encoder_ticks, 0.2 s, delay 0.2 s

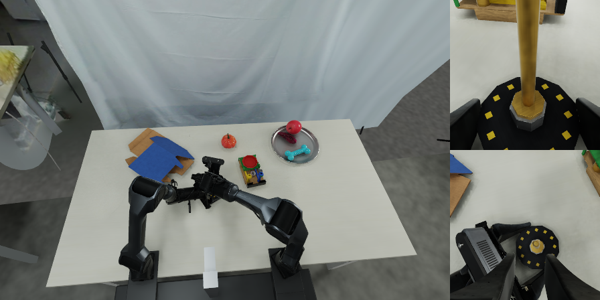R joints 29 103 -79 -28 59 82, 297 3 164, 48 -2 -87, -21 -97 -9, 25. L joints -27 124 -42 54 -53 -14, 319 -3 10, 32 -82 -48, -93 -37 1, 80. Camera -149 -11 1054, 56 -4 -83, -3 -100 3
2382,3216,1151,1730,2725,2976,25,1742,3455,1572,2663,1447,1891,80

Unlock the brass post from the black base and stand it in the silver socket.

2359,3237,1157,1748,2704,2917,24,1743,3454,1572,2663,1448,1891,69
